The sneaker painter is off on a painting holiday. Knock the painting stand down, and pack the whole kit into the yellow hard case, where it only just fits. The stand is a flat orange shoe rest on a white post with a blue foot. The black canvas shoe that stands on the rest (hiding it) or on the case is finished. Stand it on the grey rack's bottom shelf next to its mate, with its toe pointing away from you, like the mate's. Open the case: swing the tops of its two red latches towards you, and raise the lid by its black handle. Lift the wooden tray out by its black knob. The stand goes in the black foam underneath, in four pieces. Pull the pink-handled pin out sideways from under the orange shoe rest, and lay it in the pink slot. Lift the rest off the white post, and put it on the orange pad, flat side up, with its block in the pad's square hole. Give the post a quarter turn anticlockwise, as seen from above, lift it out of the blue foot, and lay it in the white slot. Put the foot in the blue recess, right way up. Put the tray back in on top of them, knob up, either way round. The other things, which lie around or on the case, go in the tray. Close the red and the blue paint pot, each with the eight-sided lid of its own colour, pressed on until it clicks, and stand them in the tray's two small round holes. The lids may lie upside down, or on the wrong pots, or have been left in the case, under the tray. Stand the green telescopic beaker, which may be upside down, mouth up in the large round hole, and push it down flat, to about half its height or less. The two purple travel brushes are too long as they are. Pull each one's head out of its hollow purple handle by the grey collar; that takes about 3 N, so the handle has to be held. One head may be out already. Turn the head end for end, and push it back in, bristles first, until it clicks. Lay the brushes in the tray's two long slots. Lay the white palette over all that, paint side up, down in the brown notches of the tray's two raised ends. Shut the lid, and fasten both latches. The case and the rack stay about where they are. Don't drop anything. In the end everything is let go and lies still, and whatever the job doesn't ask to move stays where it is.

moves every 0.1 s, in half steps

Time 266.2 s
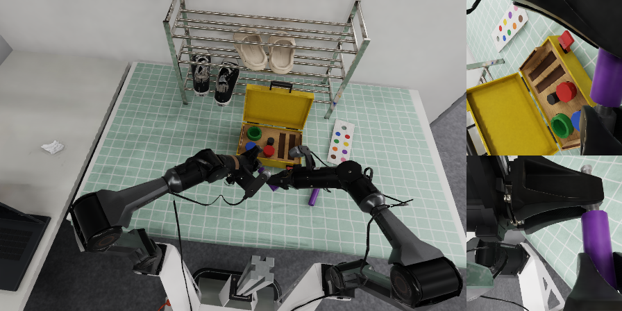C559 R532675332420556521559569542020 L525675343558571540442570459017

L507496487
L505494493
L505494493
L505494493
L505494493501502496516
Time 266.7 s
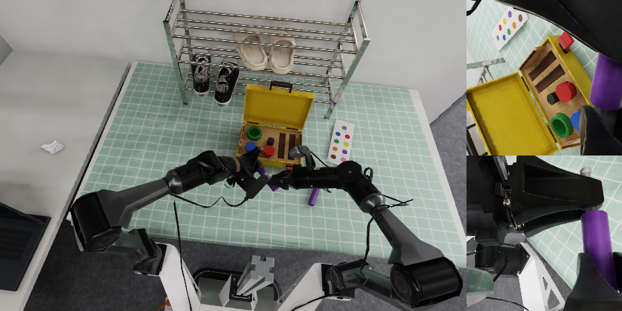C559 R532675332420556521559569542020 L525675343557571541442570459018

L505494493501502496516
L502496494501502496513
hold
L496500501
hold
